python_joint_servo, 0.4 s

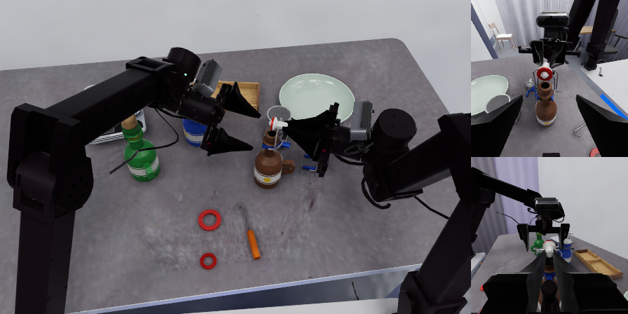R joints 3 99 30 78 -64 7, 341 -133 190, 38 92 6, 92 -38 0, 13. L joints -28 127 108 -46 65 64, 358 -62 172, -29 -89 -36, -95 31 1, 86. Camera -117 14 717, 60 -6 -80, -10 -100 0
right.servo_j([0.059, 1.731, 0.526, 1.364, -1.121, 0.120])
right.gripper.move(0.013)
left.servo_j([-0.493, 2.209, 1.882, -0.810, 1.137, 1.121])
left.gripper.move(0.086)

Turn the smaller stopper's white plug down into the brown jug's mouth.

right.gripper.move(0.007)
left.servo_j([-0.493, 2.066, 1.422, -0.140, 1.075, 0.767])
left.gripper.move(0.088)
